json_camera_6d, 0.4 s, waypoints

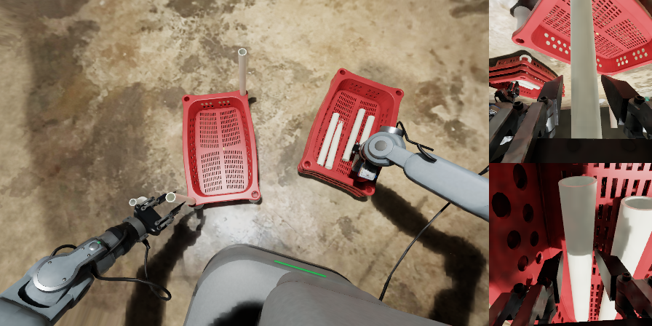R 465 -44 853, 30 -3 95, -90 -35 27, 35. L -194 104 618, 50 -39 77, -74 -66 15, 40. Camera 903, 0 -22 -97
{"right": {"position": [0.465, -0.044, 0.853], "rotation": [-0.324, 0.936, 0.135, -0.897, -0.349, 0.272], "gripper": 0.035}, "left": {"position": [-0.194, 0.104, 0.618], "rotation": [-0.450, 0.648, 0.615, -0.739, -0.656, 0.150], "gripper": 0.040}}

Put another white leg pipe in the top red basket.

{"right": {"position": [0.465, -0.044, 0.852], "rotation": [-0.323, 0.937, 0.137, -0.897, -0.349, 0.272], "gripper": 0.040}, "left": {"position": [-0.193, 0.104, 0.618], "rotation": [-0.448, 0.648, 0.616, -0.738, -0.657, 0.154], "gripper": 0.000}}
